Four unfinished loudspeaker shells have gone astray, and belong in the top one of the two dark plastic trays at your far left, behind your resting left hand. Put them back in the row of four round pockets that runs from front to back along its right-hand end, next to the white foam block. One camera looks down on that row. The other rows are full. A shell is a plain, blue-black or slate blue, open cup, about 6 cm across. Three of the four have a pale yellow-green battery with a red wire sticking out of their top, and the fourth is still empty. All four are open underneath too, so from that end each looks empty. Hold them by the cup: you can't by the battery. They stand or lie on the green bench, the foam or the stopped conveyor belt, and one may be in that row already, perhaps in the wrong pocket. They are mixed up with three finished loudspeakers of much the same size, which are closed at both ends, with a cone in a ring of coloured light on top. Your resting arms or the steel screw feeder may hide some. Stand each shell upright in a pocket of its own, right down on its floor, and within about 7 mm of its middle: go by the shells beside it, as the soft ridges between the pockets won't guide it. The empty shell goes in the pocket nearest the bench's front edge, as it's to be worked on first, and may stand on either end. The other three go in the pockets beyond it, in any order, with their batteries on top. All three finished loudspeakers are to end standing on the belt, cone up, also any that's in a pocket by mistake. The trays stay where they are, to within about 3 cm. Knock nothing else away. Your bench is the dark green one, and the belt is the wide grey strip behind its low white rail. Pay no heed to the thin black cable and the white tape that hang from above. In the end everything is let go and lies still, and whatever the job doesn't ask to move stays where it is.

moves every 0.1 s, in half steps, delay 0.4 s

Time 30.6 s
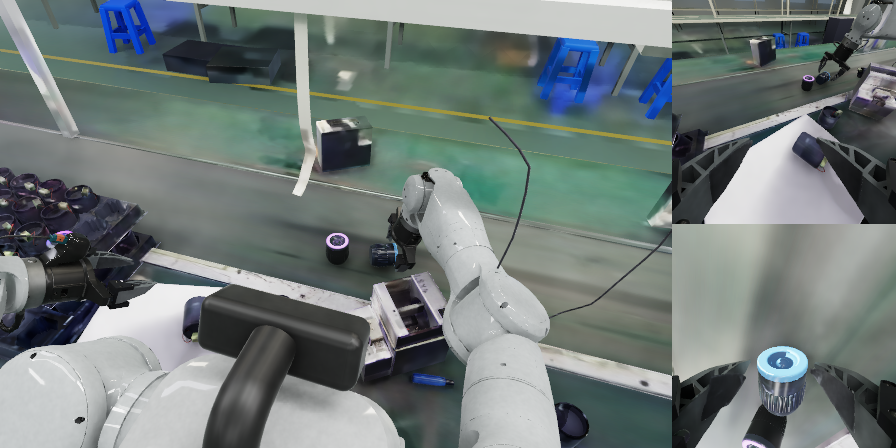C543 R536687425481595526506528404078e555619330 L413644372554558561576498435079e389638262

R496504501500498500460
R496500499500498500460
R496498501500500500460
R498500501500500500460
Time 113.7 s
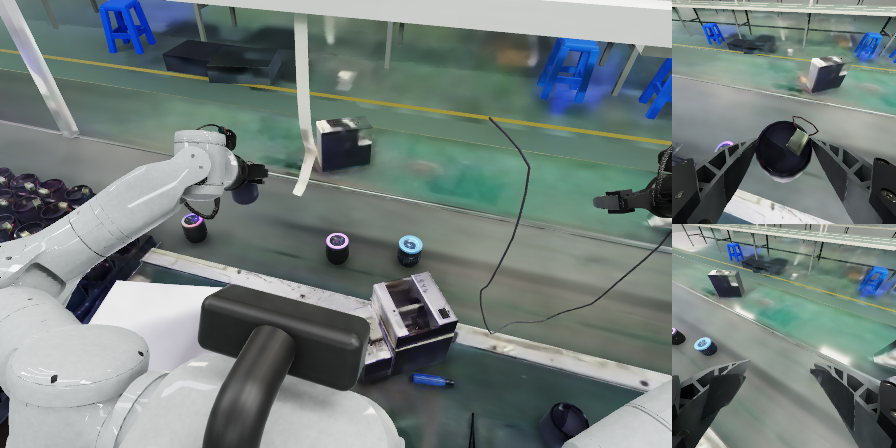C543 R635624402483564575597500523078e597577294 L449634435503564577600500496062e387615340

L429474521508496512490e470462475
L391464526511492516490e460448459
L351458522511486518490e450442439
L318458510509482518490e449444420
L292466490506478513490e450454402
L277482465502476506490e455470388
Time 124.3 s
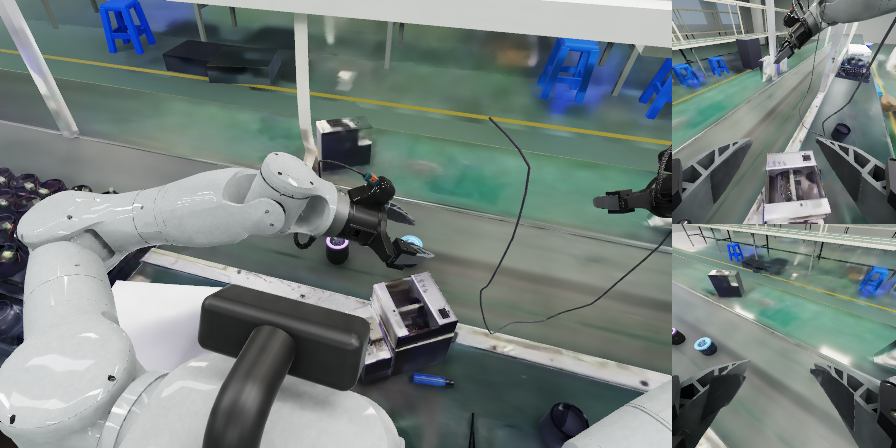C543 R635624402483564575597500523078e597577294 L539621371585550518521500402078e407605358

L617594429494524510500e624514520
L617602412497526511500e633514509
L608604402501528512500e632512497
L596604395504528514500e628510484
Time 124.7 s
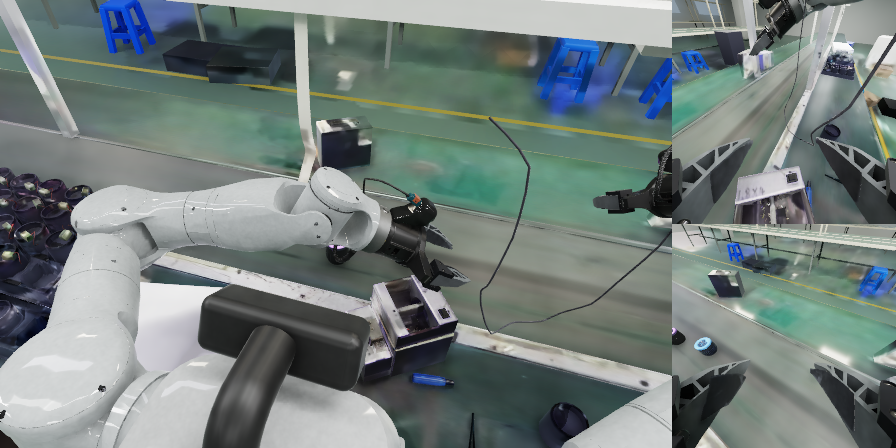C543 R635624402483564575597500523078e597577294 L557631363585552505509494401078e423607363

L584596396508526512500e617508474
L567584405511524509500e604506470
L551568420510520506500e583504469
L536550441507516504500e559502474
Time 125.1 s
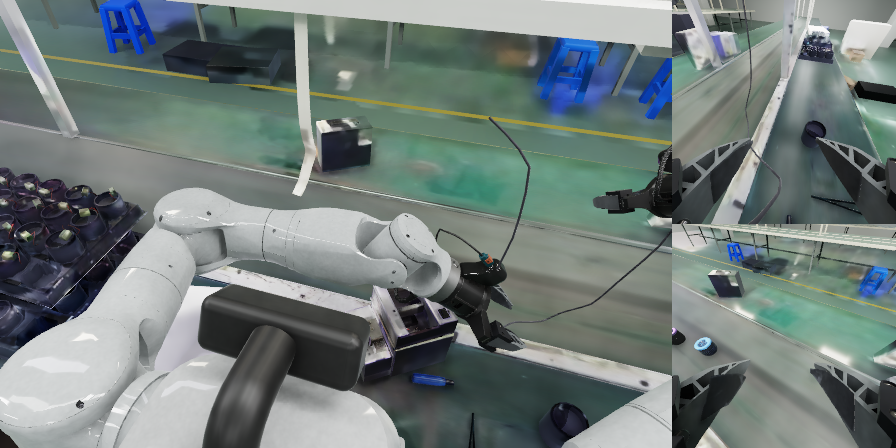C543 R635624402483564575597500523078e597577294 L581650344581558488489494401078e449610364

L520532466505510505500e537502482
L508514492e514500492
L501506502
L499504502
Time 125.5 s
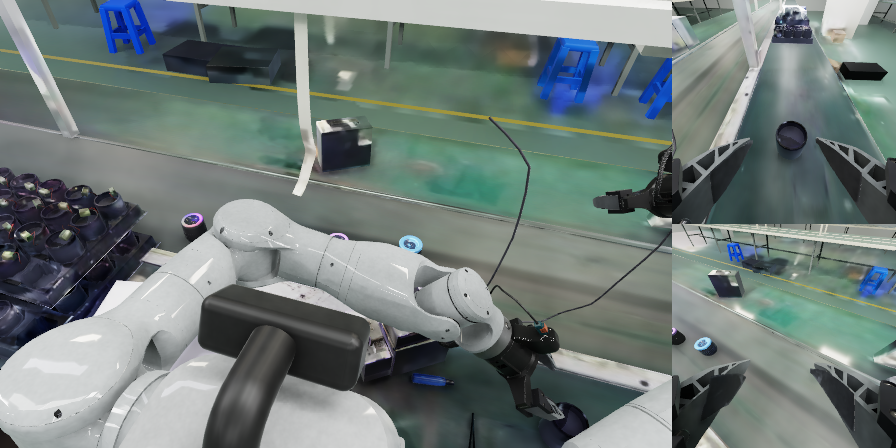C543 R635624402483564575597500523078e597577294 L594665325575563478473499404078e468611359

hold
hold
hold
hold
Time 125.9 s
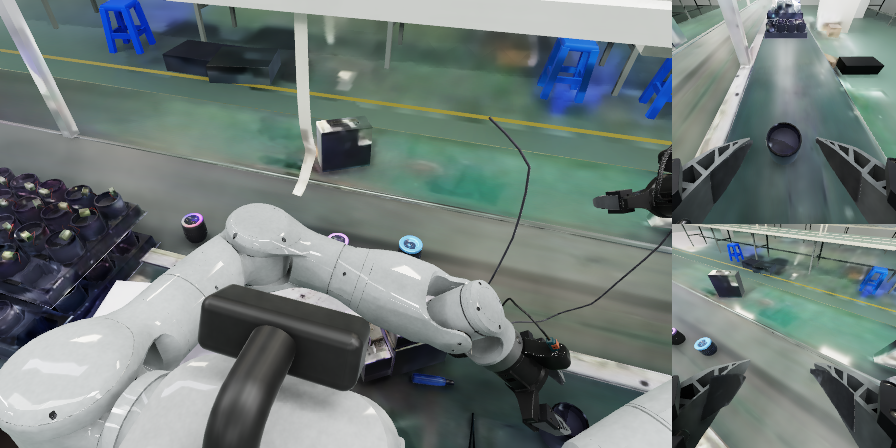C543 R635624402483564575597500523078e597577294 L596668322573564477470500405078e472611357

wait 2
L506510498
L514520496
L515524494
L513522494
L511520495
L509520495
L507518496
L507516496
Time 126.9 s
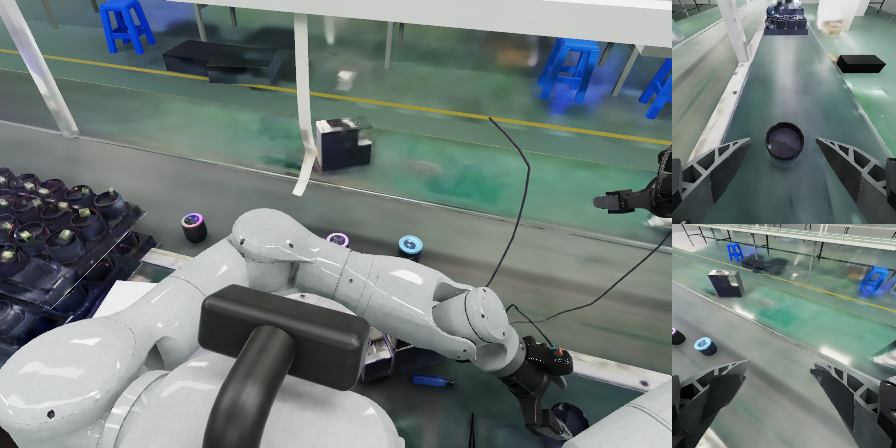C543 R635624402483564575597500523078e597577294 L598672321573565478470500405078e475613355

L508514498
L506514498
L506512498
L505510496
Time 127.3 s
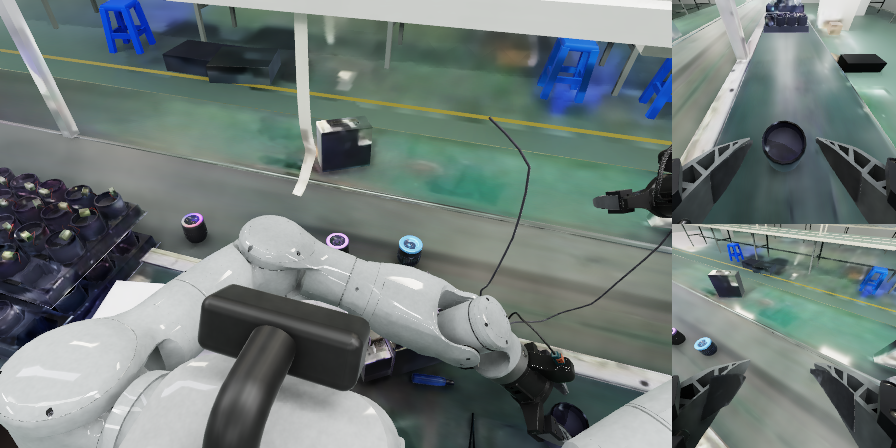C543 R635624402483564575597500523078e597577294 L600675321573565478470500405078e477615354

L505510496
L503510497
L504508499
L504506499e499516496
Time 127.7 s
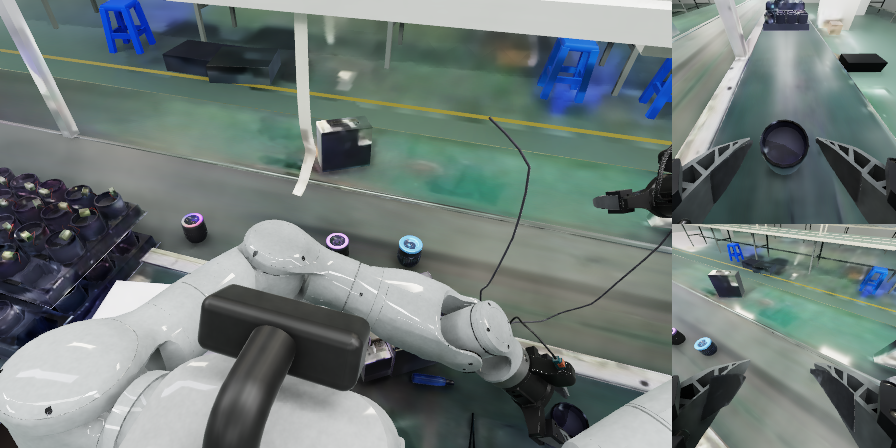C543 R635624402483564575597500523078e597577294 L601678320573565478470500405078e478616353

L503506497e499518496
L503504497
L504504499
L504504499
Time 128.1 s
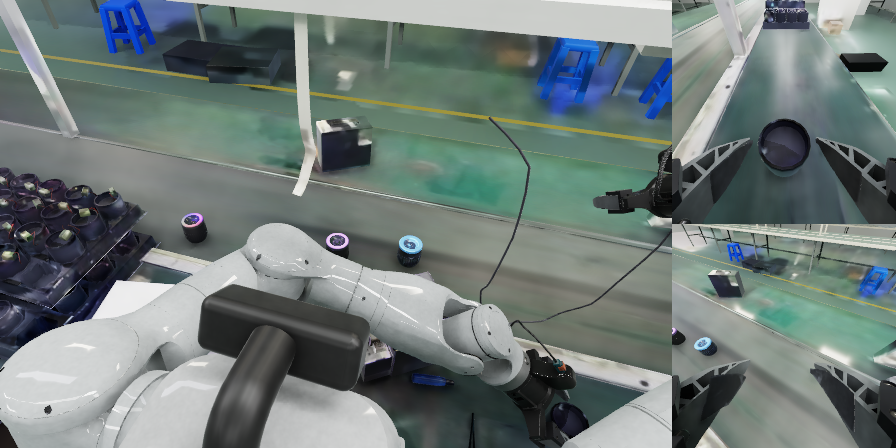C543 R635624402483564575597500523078e597577294 L602680320573565478470501405078e479617352

L503504497
L502504499
L503504497
L504506499
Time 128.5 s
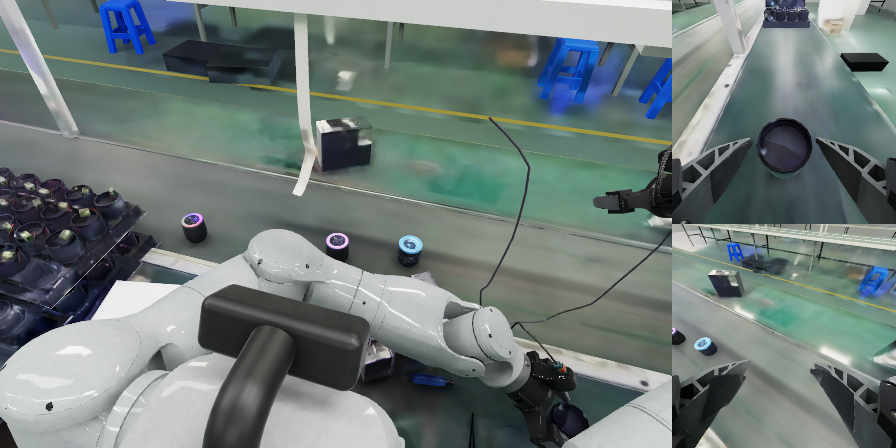C543 R635624402483564575597500523078e597577294 L602681320573565478470500405078e479619351

L503506497
L502506499
L501504498
L501502498499500498460
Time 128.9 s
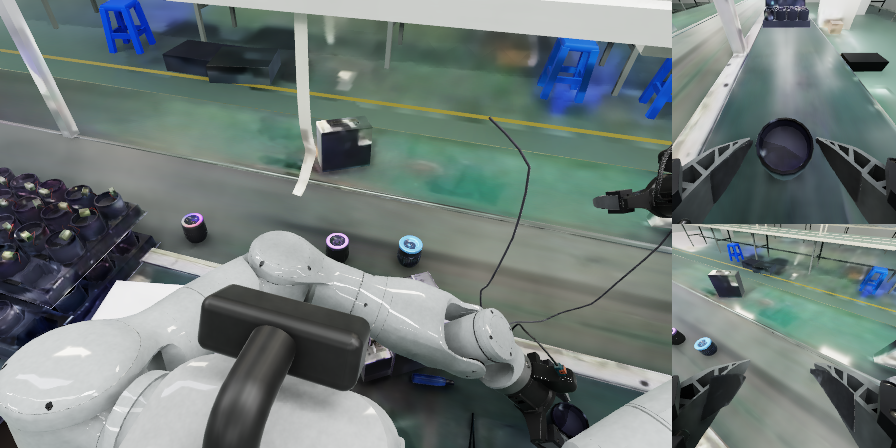C543 R635624402483564575597500523078e597577294 L603682320573565478470500405078e480619350

L501500498499500498460e498512499
L500500500500500500460
L500500500498498501460
L500500500498500501460
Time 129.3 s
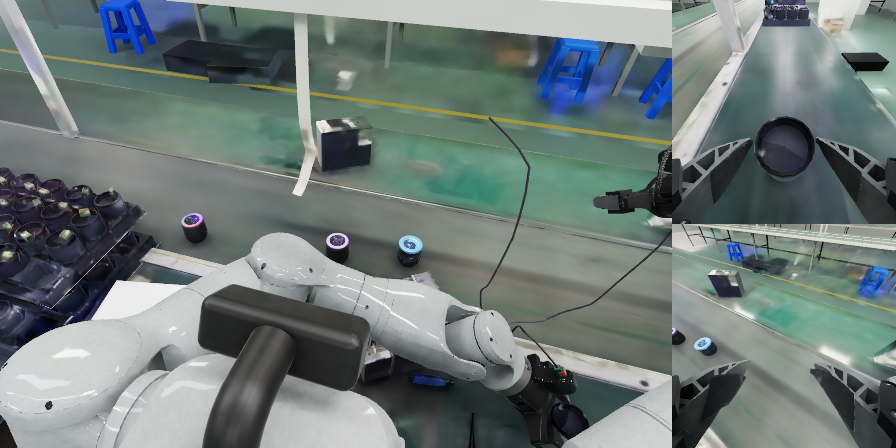C543 R635624402483564575597500523078e597577294 L603683320573564477470500405071e480620350

L500500500500500500460
hold
hold
hold
